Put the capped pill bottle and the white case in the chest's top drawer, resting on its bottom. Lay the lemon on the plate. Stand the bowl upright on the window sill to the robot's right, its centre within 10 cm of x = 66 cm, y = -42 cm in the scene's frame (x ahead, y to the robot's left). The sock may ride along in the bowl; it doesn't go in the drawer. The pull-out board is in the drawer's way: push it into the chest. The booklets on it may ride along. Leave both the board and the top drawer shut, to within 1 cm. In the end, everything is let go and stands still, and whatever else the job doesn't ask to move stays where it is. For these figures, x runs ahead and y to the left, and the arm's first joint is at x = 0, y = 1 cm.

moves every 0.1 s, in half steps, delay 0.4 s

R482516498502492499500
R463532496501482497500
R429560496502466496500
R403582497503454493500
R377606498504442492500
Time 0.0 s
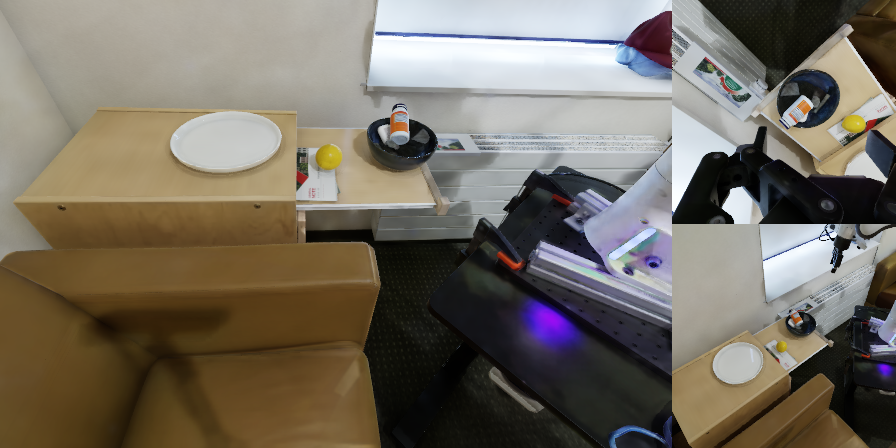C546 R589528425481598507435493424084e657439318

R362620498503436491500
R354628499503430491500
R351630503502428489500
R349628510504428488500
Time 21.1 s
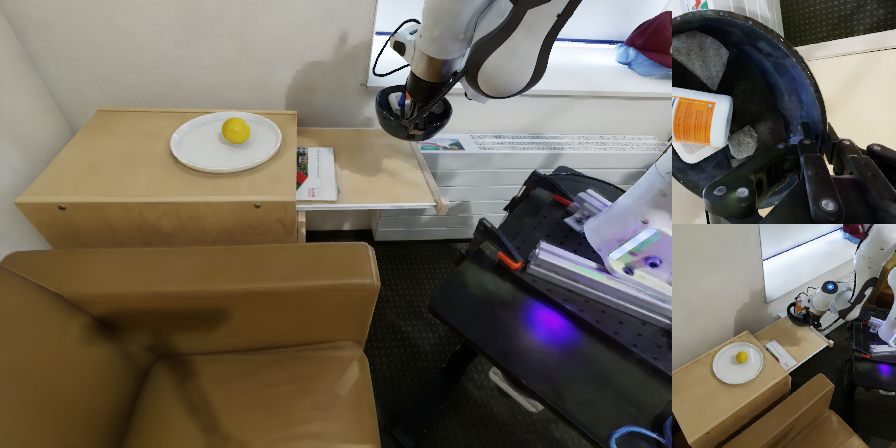C546 R551596415504595532490532406010e589446341

hold
R507496514
R516494530
R531486559
R543480582
R555472610
R562466628
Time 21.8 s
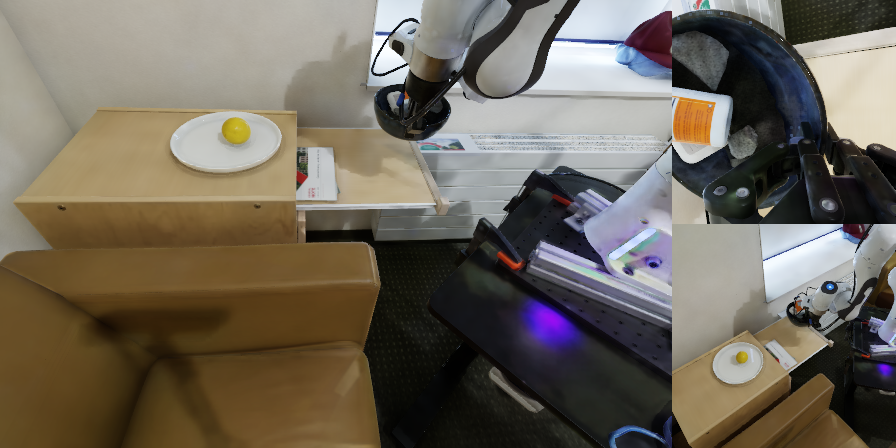C546 R551596415504594533490533406010e589446342

R565462635498494501490
R564460638498492501490
R563460636498492501490
R562462635498492501490
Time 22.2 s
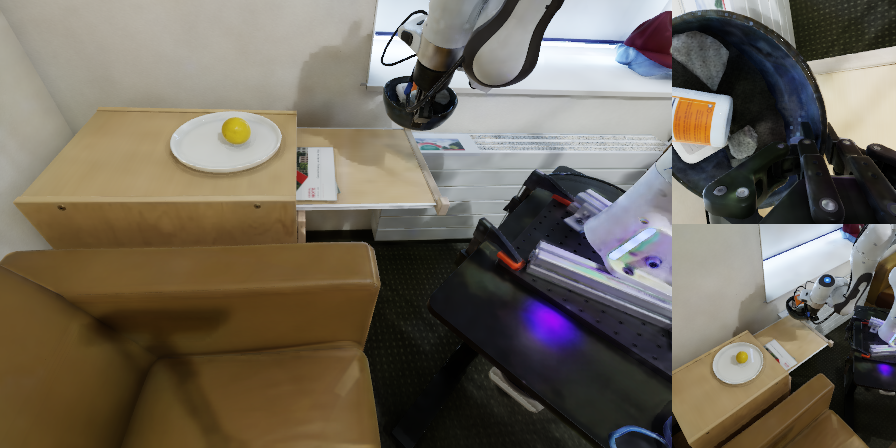C546 R557594428505594533487533407010e590446348

R559466634497494502490
R559470634496494501490
R560476636494494499490
R560484639496494498490
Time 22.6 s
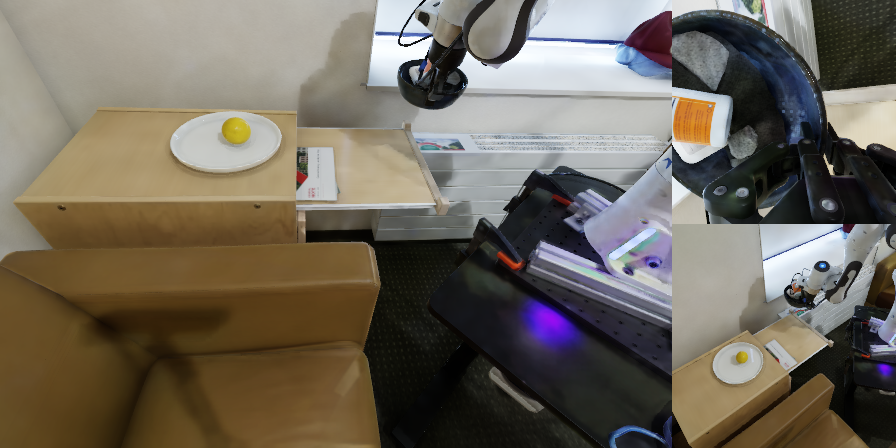C546 R569591450505594534487534407010e595446361

R558492640496494498490
R556500644499494498490
R554504640497494499490
R551506640497494499490
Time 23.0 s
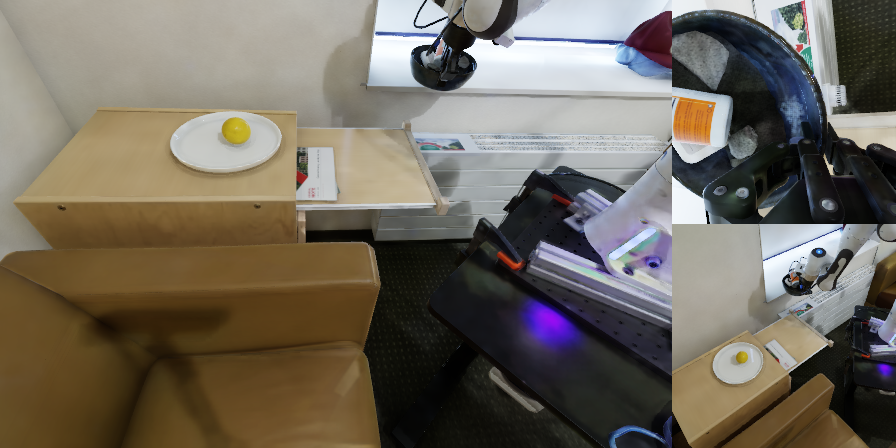C546 R579587468504594533487534407010e601447371

R541512622497494499490
R531516608497494499490
R510530574497494499490
R495542545497494499490
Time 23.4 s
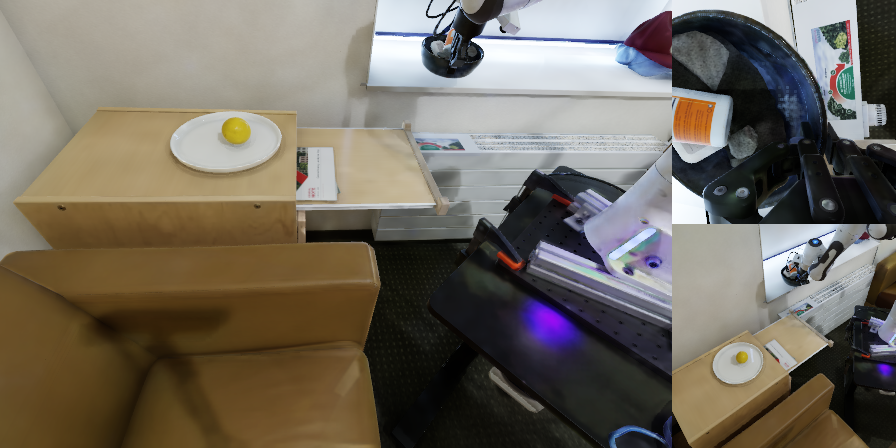C546 R591586491504594533487534407010e607453384

R483542521497492499490
R481538508497492499490
R483528507498494501490
R486518507501494502490
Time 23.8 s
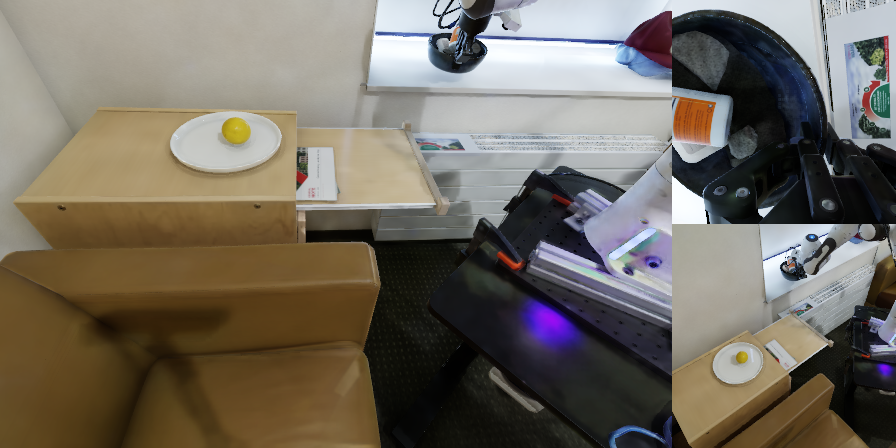C546 R599590505505594533487534407010e610460393

R490506510501494502490
R490502507501494502490
R491504504501494502514
R491504501501494502506
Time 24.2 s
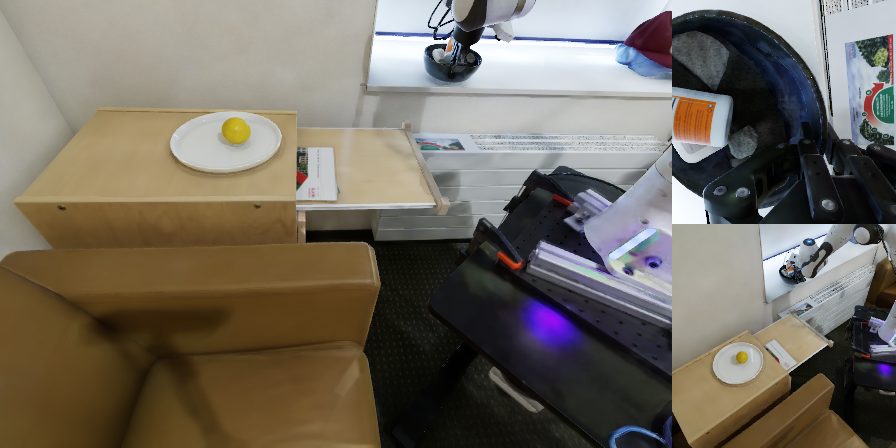C546 R598597506505595532487532406010e608465397

R490504500501494502527
R492512491497494499520
R494514487496496501519
R496514488496498501510
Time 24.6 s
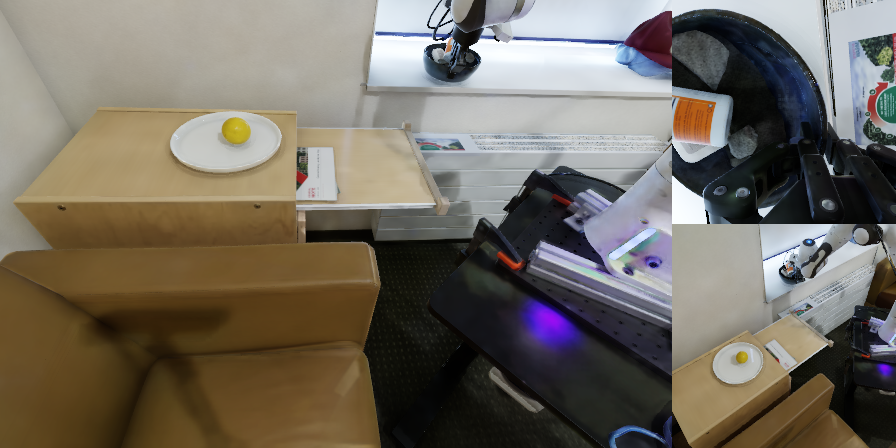C546 R598596508505594533487533406014e608466398

R499512488
R503510491
R503506493
R501502494
